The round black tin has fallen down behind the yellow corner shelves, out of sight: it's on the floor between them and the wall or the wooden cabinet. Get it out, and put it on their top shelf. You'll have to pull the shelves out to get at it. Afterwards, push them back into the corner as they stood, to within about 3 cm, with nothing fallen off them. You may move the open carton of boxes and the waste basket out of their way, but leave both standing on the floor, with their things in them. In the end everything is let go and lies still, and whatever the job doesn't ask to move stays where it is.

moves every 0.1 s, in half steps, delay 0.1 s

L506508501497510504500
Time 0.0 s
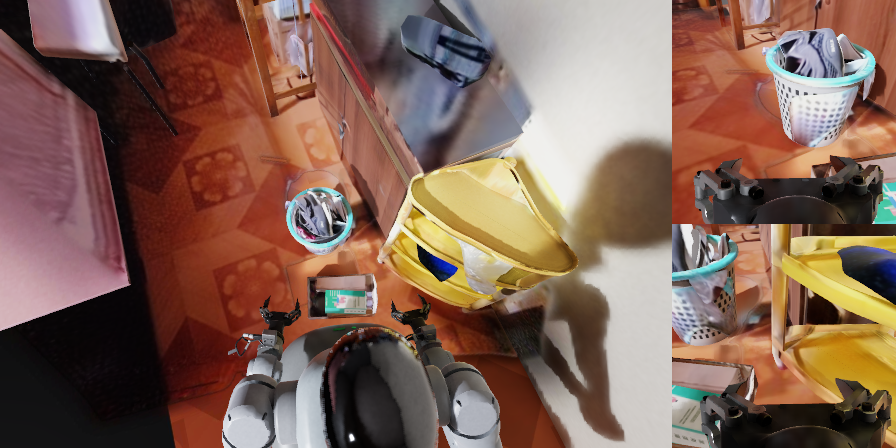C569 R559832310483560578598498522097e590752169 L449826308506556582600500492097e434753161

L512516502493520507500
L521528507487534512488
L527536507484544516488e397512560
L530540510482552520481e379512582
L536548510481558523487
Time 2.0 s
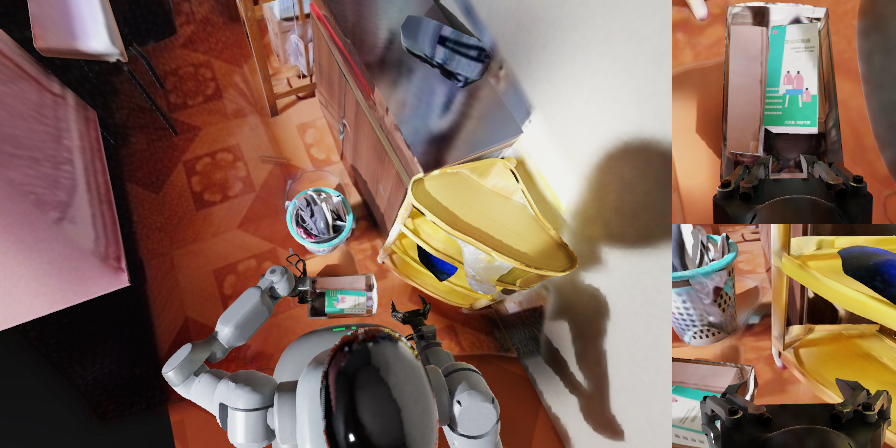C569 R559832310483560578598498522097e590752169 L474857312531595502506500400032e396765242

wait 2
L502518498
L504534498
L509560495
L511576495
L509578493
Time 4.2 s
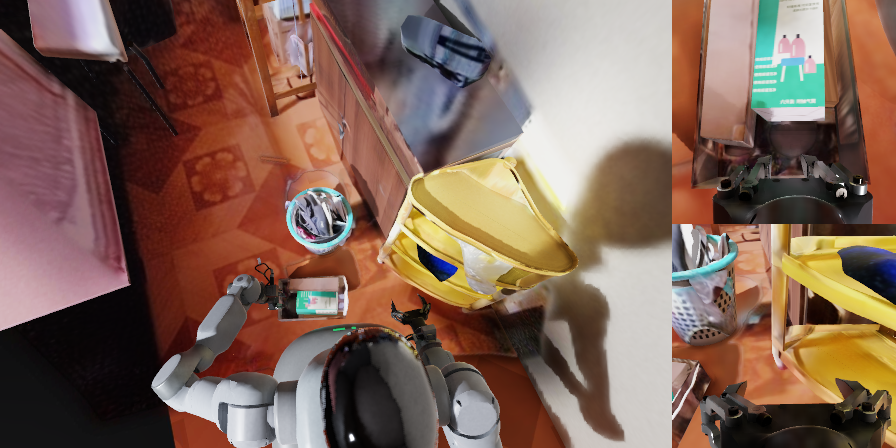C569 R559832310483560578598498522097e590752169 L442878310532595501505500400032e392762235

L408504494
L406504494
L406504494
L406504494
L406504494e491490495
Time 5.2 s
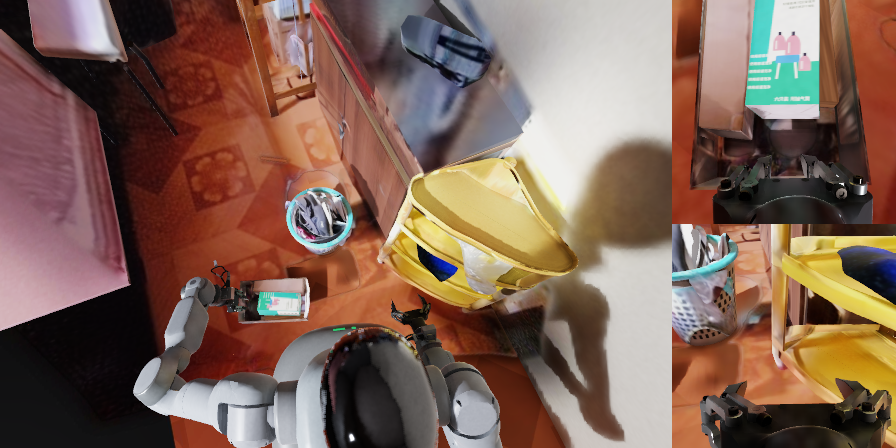C569 R559832310483560578598498522097e590752169 L404879307532595501505500400032e385754233

L472500500
L480500501
L488500502
L490500501
L492498501
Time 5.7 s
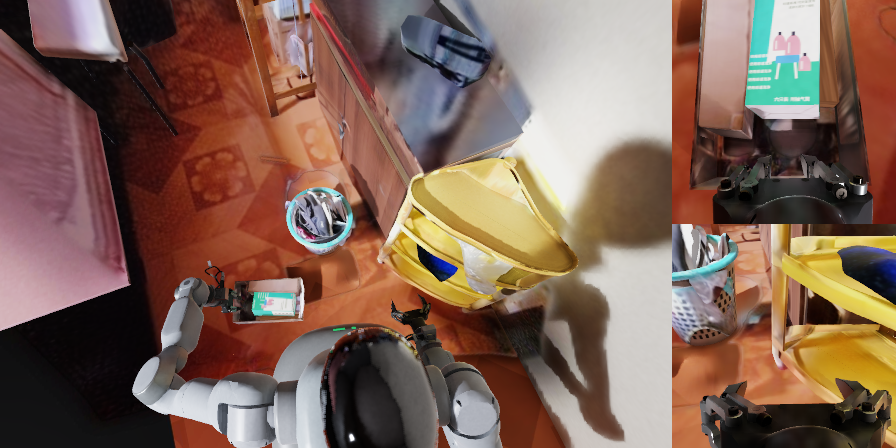C569 R559832310483560578598498522097e590752169 L400879307532595501505500400032e385754234

L492498501
L494498501
L494500503
L496500502
hold
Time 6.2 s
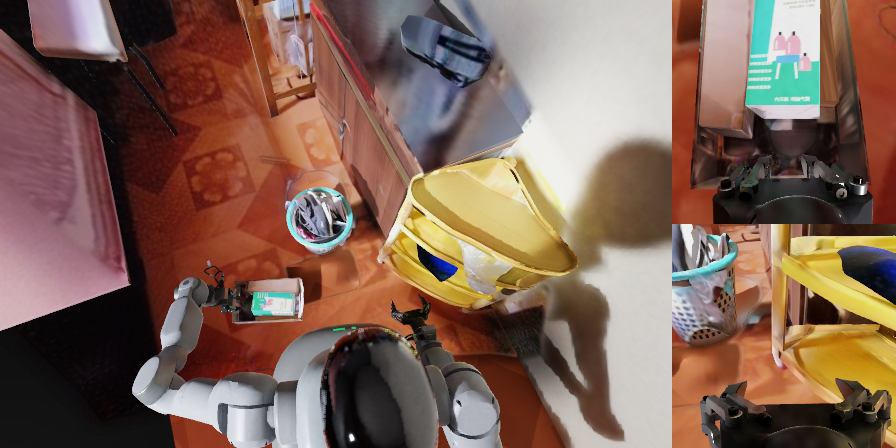C569 R559832310483560578598498522097e590752169 L399879307532595501505500400032e384753234

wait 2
R511500495 L502478500
R521502489500498500500 L504454499
R540504481502496500500 L512420502
R551504475e546458494 L525398503
R566508467502496500500e547452492 L556392513503498494500
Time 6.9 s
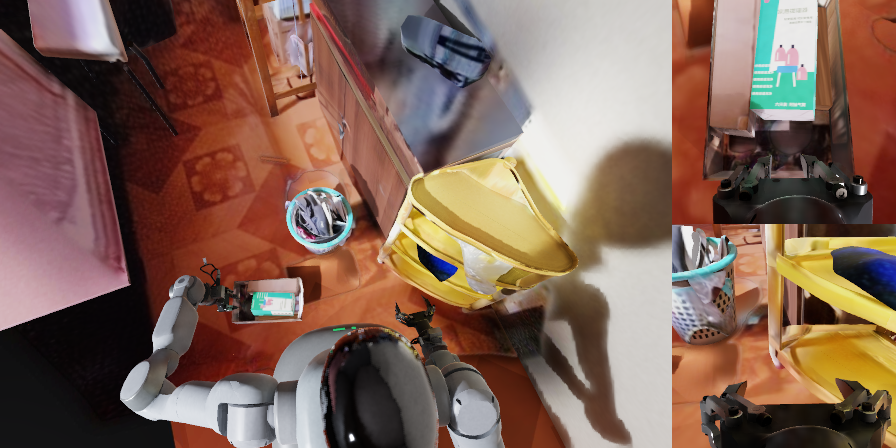C569 R563832308482559579597499523097e593748167 L398868307530595501507499400032e380748231

R568508465502492500500 L587396521505494491500
R576512462500494498500 L624436526506492485506
R574508466502494498500 L641470534508488483506
R572506467502494498500 L651492533508484481508
R574508464502494498500 L649492533507484479506
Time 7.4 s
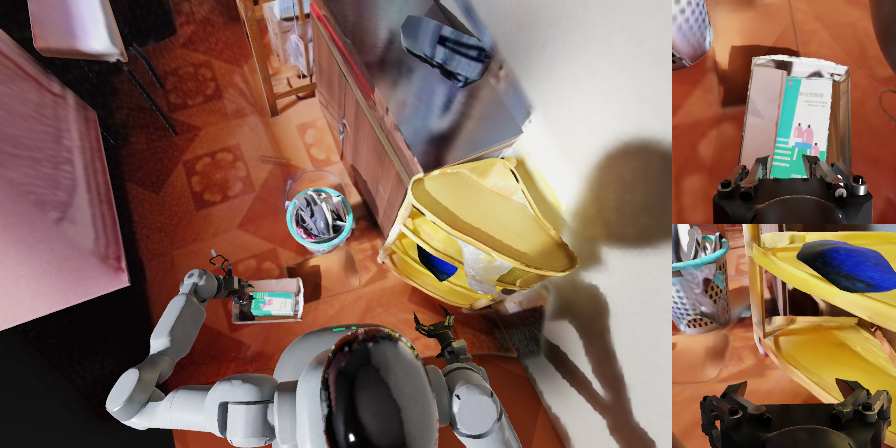C569 R579833299477557579596500529097e602737165 L421851314538592509518503402037e378743227

R574508464502494500500 L646492536507484479507
R576510464502494500500 L646494536508484481505
R576510466 L645492534508484481507e556572493
R577510468500496498500 L645492532508484481505e563574492
R575508474502494498500 L644492536508482481507
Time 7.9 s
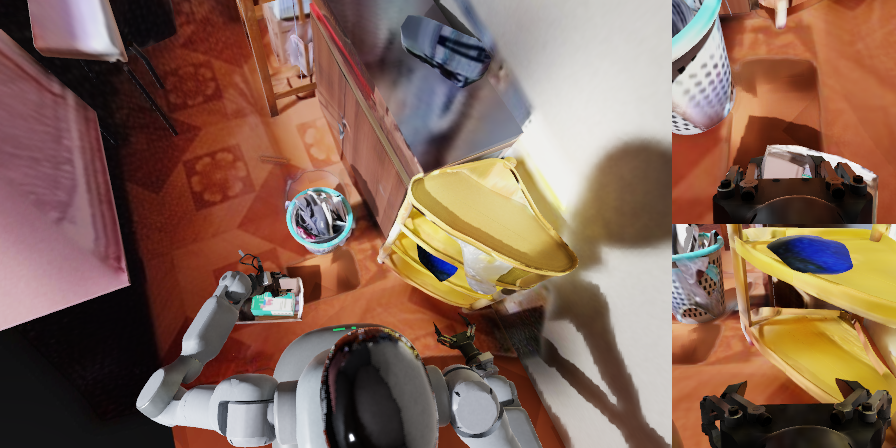C569 R596834291472555579594500534097e608730166 L456850324549584522534505406047e389759226

R580508480502494498500 L642490536508482481505
R581510490502496500494 L643492534508484481507
R582510498500496500494 L643492532508484481505
R580508510500496498488 L643494532508482481507
R579506518502498498491 L639496533508482481505
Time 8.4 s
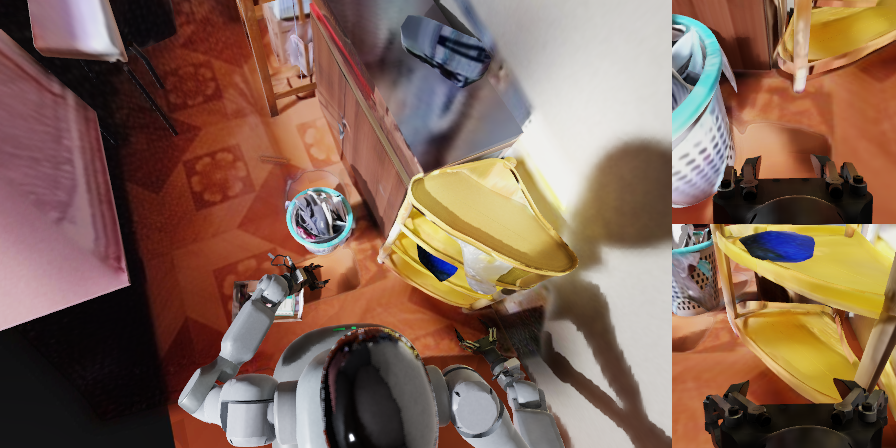C569 R615836288468553578593500538092e614729170 L490848335556574538551506414057e409775227

R576506525502498500488 L639498531506484481507
R576508527502498500492 L637498531506484483505
R568506528502498498491 L623496529504484485506
R559506523500498498494 L608494525504486485500
R544504516500498498494 L579496520505490489505
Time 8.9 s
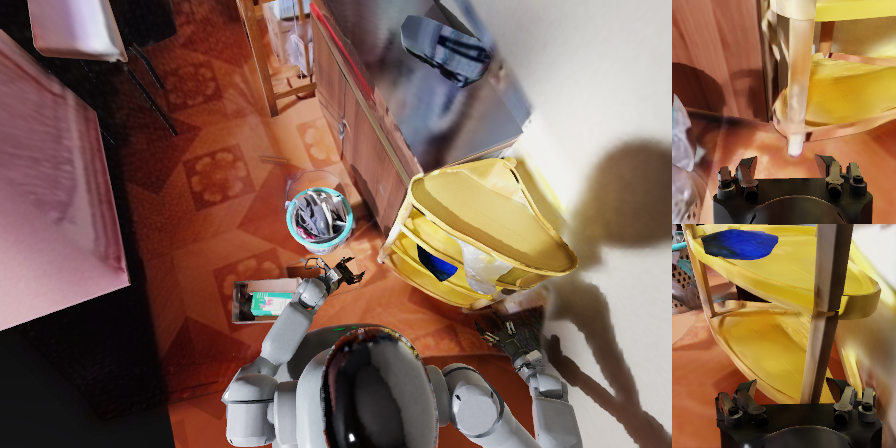C569 R632837294466552578592499540076e621734179 L523847344558563551564502423065e433786227

R536502514 L564498514503494492500e532506516
R523502509 L544498511501496494500e509502521
R515500508 L531496506501498496500
R506500503 L518496502
L512496500
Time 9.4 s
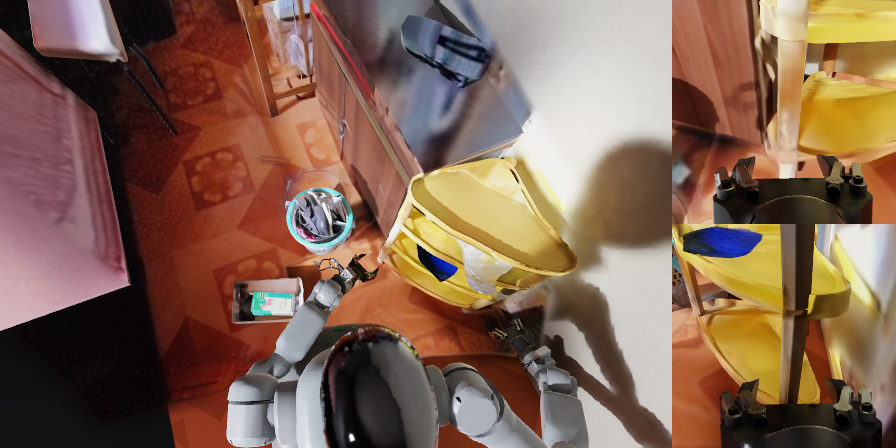C569 R638838296467553578592498540072e624735183 L534848347558560555568500427069e441788230

L508494501
L508494501
L508494501
L506494501
L504496499
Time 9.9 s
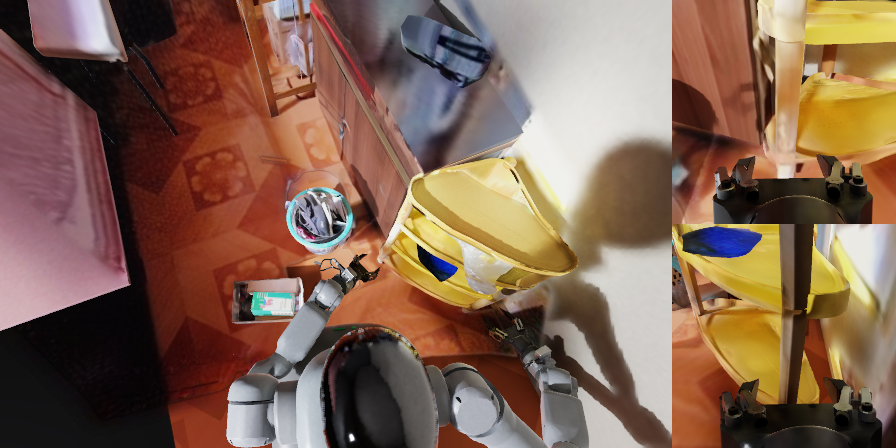C569 R638838296467553578592498540072e624735183 L534848347559559555568500427069e441788230

L504496499
hold
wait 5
R494502517500496502494 L514510512
R488504536500492502494 L527518525
R481506557500492500492 L544530541500502500494
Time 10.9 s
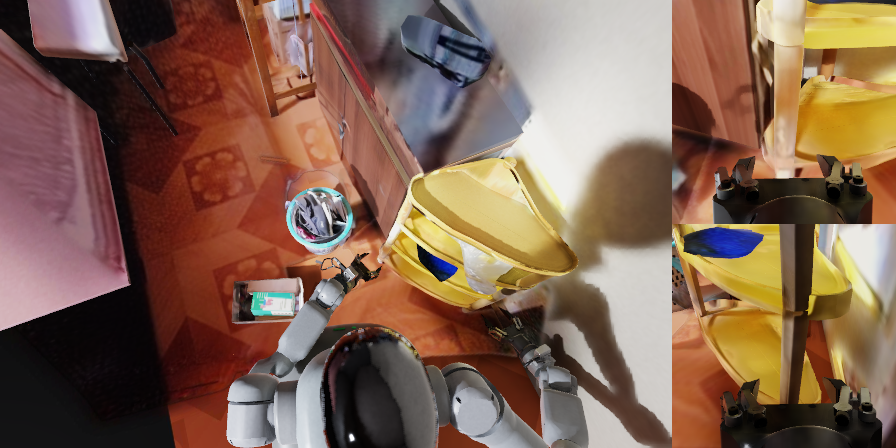C569 R637838299465552578591499542069e625736185 L537848348559559555568500427069e443788232

R474510564500492498495 L549542548500502500494e526494579
R473508556 L544540543498500502495e516490577
R478506545 L530538532
R483506528 L525526519
R489502522 L514520514
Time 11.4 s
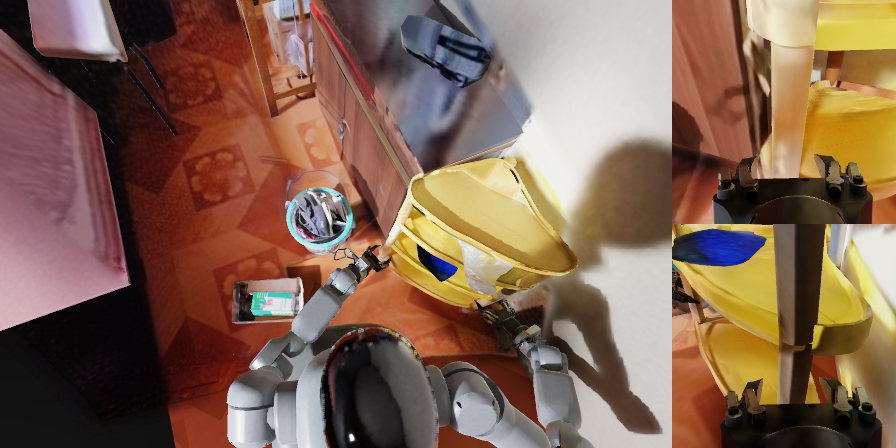C569 R632840312462552576589499546064e628741192 L548854359560558555568500426064e450787247

R495502509498500500460 L503514506500500500460e491494523
R499500504500500500460 L498506502500500500460e484494518
R500500500500500500460 L494506501500502502460
R500500500500500500467 L496504501500500502467
R500502500500500500470 L498504498500500502470
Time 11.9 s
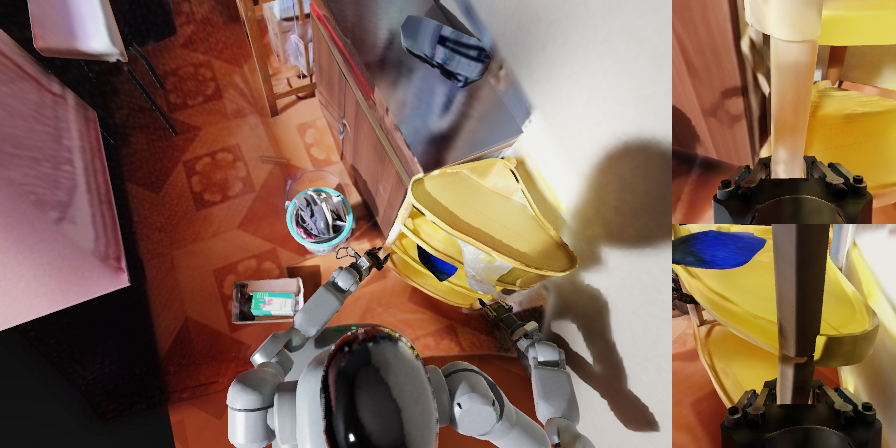C569 R631840314461552576589499546031e628742193 L550856360560558555568500426031e450786250

R500502500500500500470 L498504498500500500470
R500500500500500500470 L498504500498500500470
R506496497 L503494496
R514490496 L507484493
R503488490 L498480486
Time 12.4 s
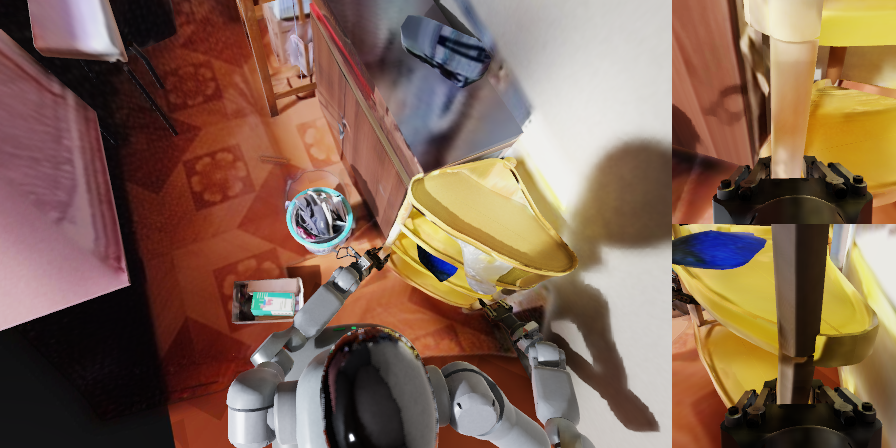C569 R631840313461552576589499546031e628741193 L550856359559559554568500426031e449786250

R492486485 L488476483e457496497
R469488480 L467476480e439494494
R455490476 L453476480
R442490471 L440478475
R435488468 L436478474
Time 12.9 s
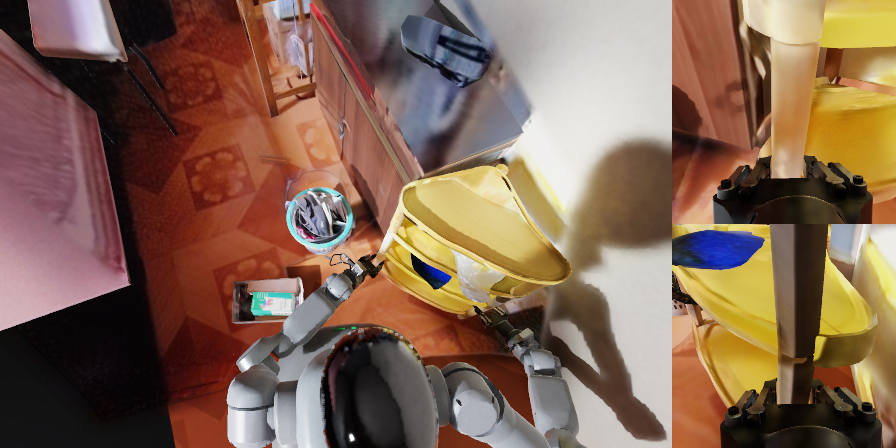C569 R624839306461553575589500546031e625738187 L542856351559561553567499426031e438785246

R432488470 L430476477506498497490
R430488473 L428476477506498497490
R428490475 L428476477e433480464
R430490477 L429476479504496498490e437478464
R431490481502498500490 L429476481504496498490
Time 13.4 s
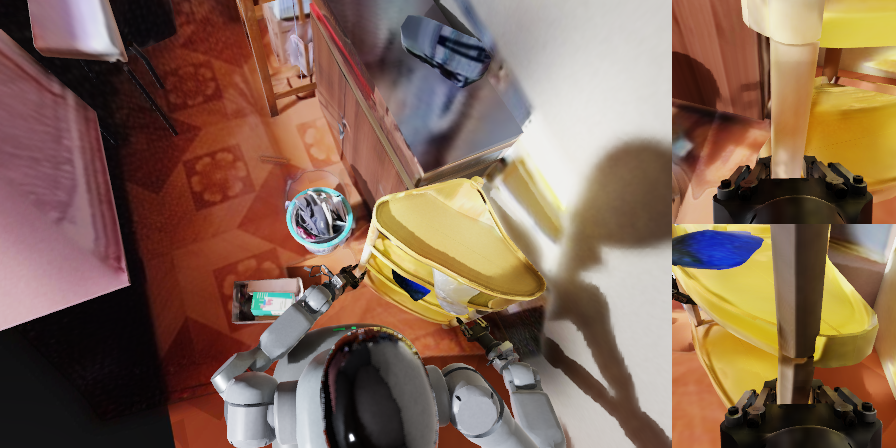C569 R606839297461553575588499547031e619735177 L523856341559561553568499426031e422782235

R431490483 L429476481506496497490
R430490487502496502490 L426476485506494497490
R430492491502494502490 L426476485506494497490
R431492499504494499490 L424478490504492498490
R432492503504492499490 L422478490504490498490
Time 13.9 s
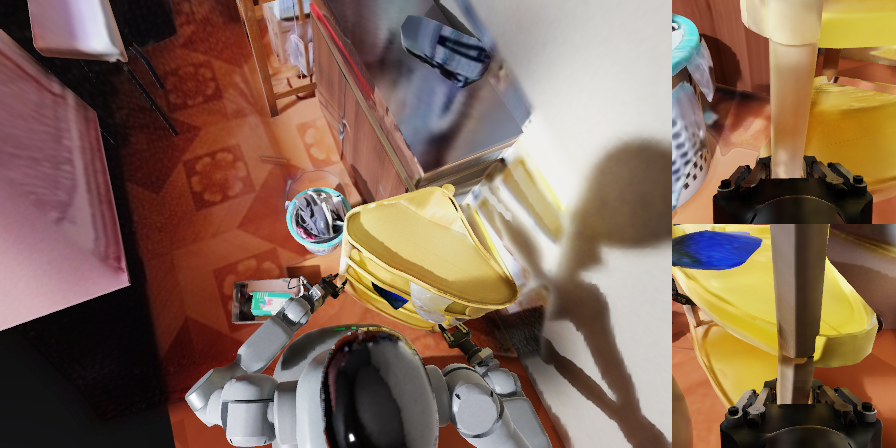C569 R589839292458553573587499550031e614734173 L504856332557561555570499429031e409775224

R433492511502490502490 L421476494506488497490
R434492519502488502490 L419478496506486497490
R439492524502488500490 L425480499506486497490e479476458
R445492527502488500490 L432482503506486497490e483478462
R457494524502490500490 L446484505506488497490
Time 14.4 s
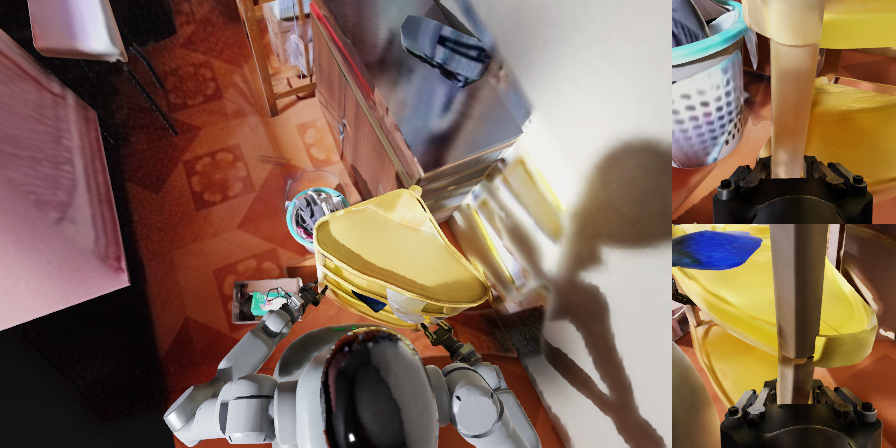C569 R572839294451553569582500558031e614737174 L485856326551560561577499436031e400768214

R464496519504492499490 L457486508504490499490
R475502507 L472494506504494499490
R482504498 L480502505
R489502495 L491502505
R494502497 L494502503
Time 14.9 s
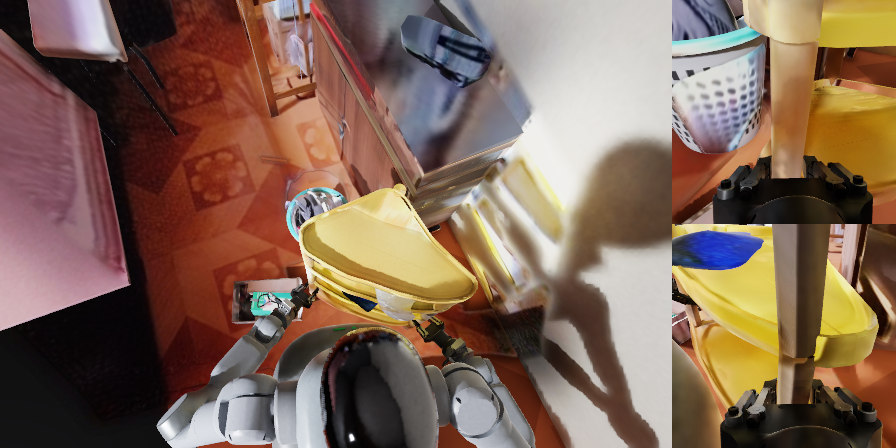C569 R566839297449552568579498561031e614740176 L477856326548559565580500440031e398766210

R496502497 L494502503
R496502497 L494500503
R496502497 L494500503
R496502497 L494500503
R496502497 L496500502
R496502497 L496500502
R496502497 L496502501
R496502497
R498502496498498500535
R498502498498498500535
R498502498500500500531
R502498504500500500512
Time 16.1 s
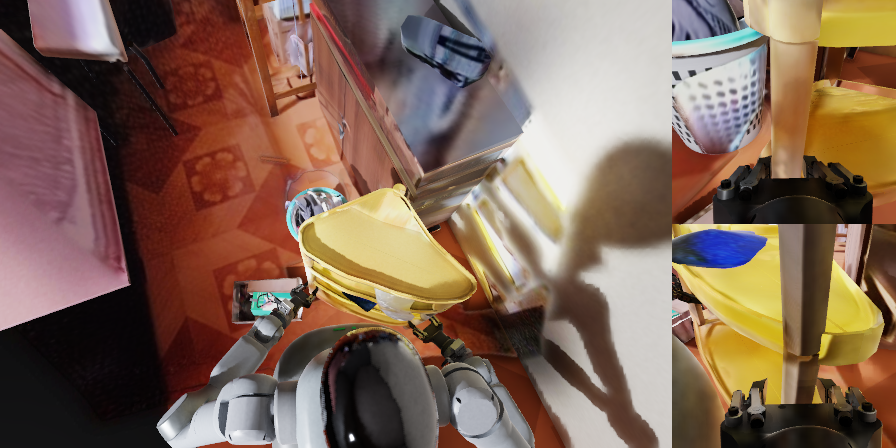C569 R565840296448552567579499562058e614741176 L477856326549558565580500440031e398766210

hold
hold
hold
hold
R514498482
R528496464
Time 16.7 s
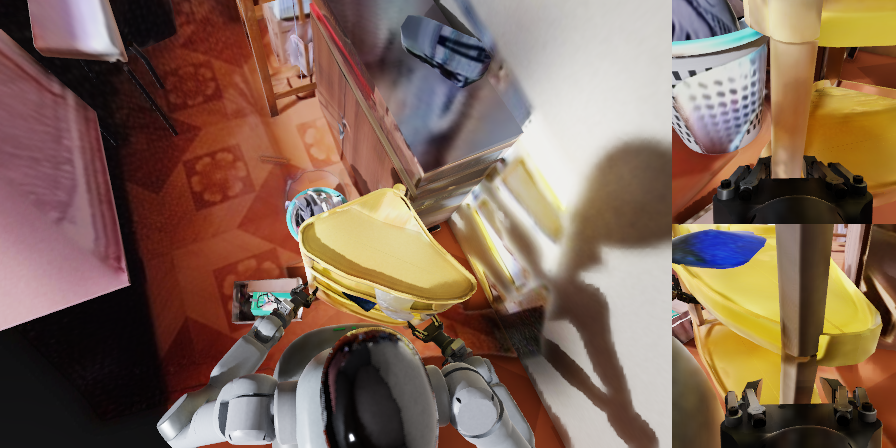C569 R565839296448552567579499562064e614740176 L477856326548558565580500440031e398766210

R558500446498504498511
R581502441498508498511
R609516482496518497507
R626526526493528495500
R625528561493530493500
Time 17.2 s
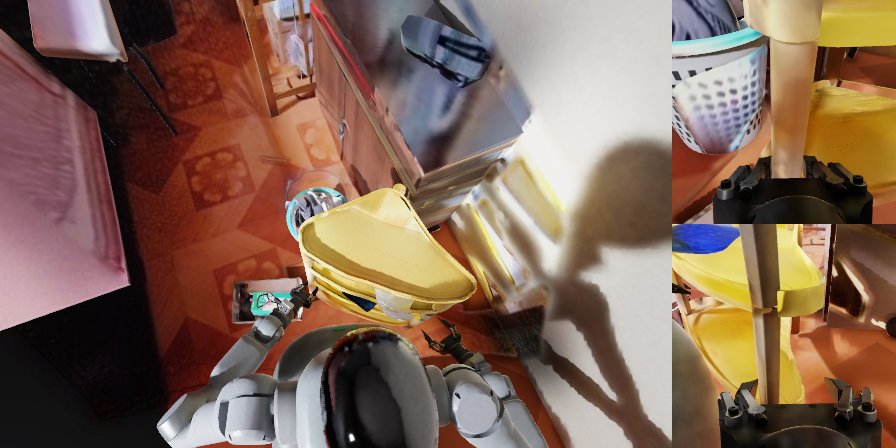C569 R584841288455554571584500554074e615733173 L477856326548558565580500440031e398766210

R618532572491528491500
R589530597491522491500
R567532614493516489500
R529530629492508487505
R507532630490504487505
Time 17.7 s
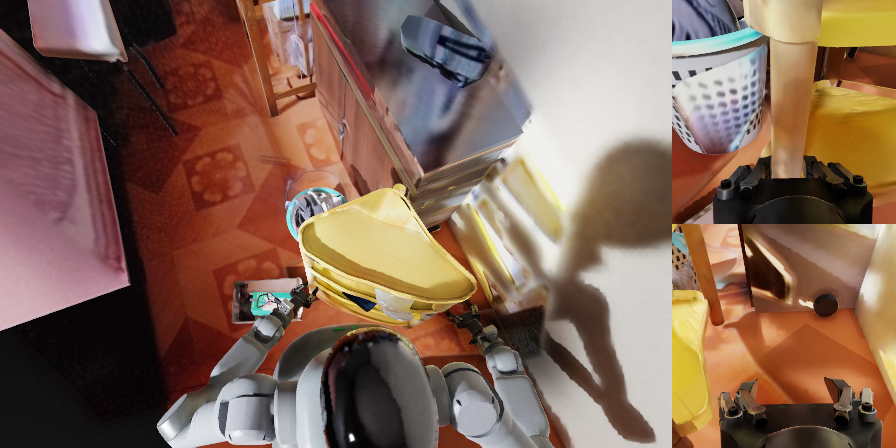C569 R607849312475563573593496536075e618745185 L477856326548558565580500440031e398766210

R493528634492500487505
R494532630492498487500
R492534630492498487500
R494536630490500487500
R492536628490500487505
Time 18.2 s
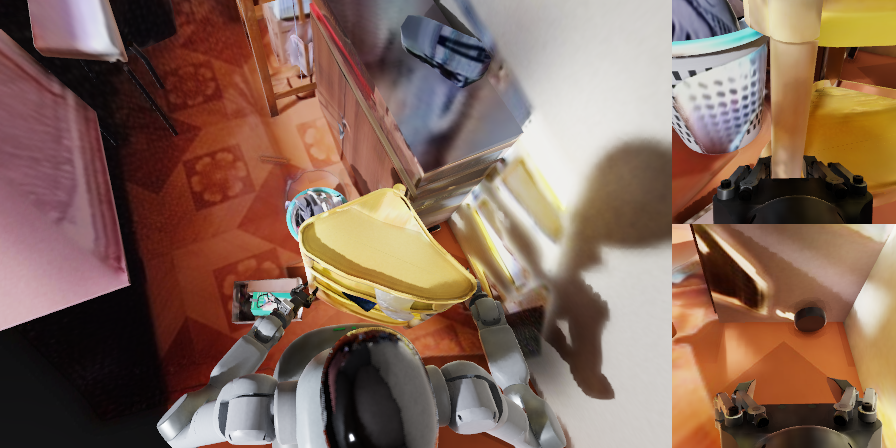C569 R607856346483571568593487536080e620763212 L477856326548558565580500440031e398766210

R492538628490500487505
R492538610491500489506
R492534594491500491500
R494530567493502493500
R493524553495502495500
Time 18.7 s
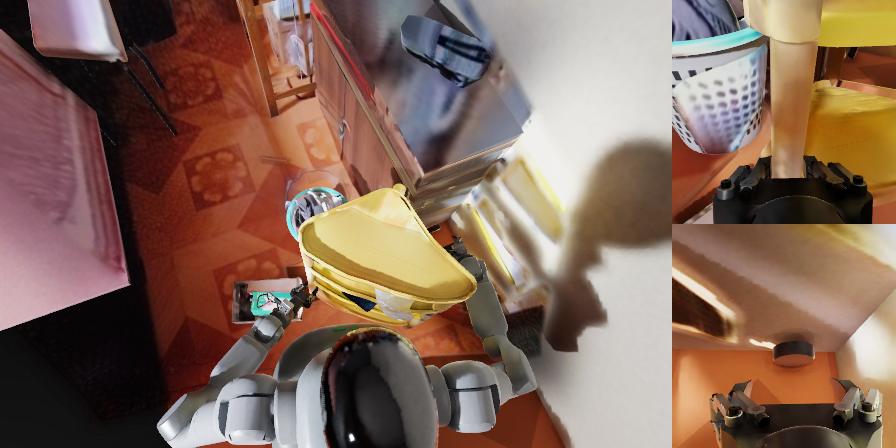C569 R606862376491577564591480536086e614772242 L477856326548558565580500440031e398766210

R496522531496500497500
R497514523496500499500
R499510508
R496504501
R497504494
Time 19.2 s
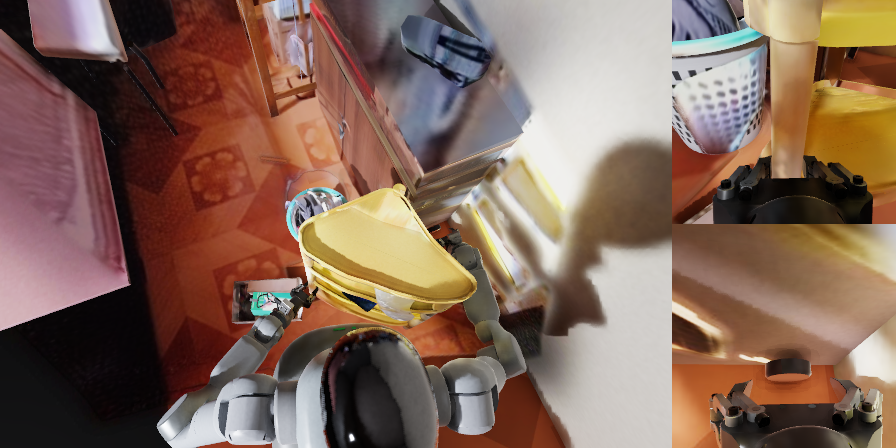C569 R606865384493578562591479536086e610773251 L477856326548558565580500440031e398766210

R498504496
R498504496
R498504496
R498504498
hold
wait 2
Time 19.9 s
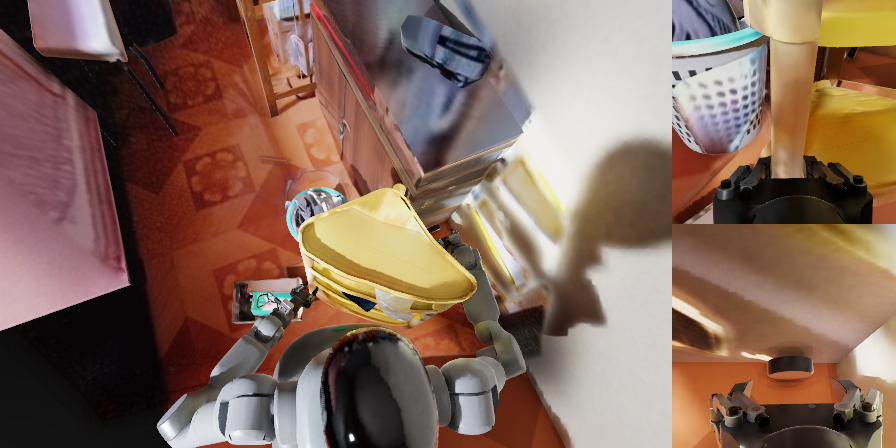C569 R605866383493579562591479536086e610773252 L477856326548558565580500440031e398766210

hold
R501514508
R502526516500498500500
R499548526
R500564534
R496562531
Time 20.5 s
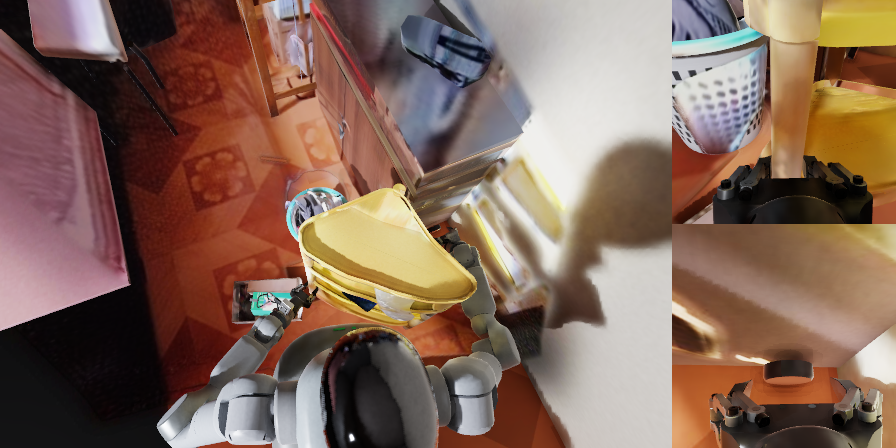C569 R606871388493578562590479537086e606774258 L477856326548558565580500440031e398766210

R495554525
R496540519
R498532514
R501522506
R501514504
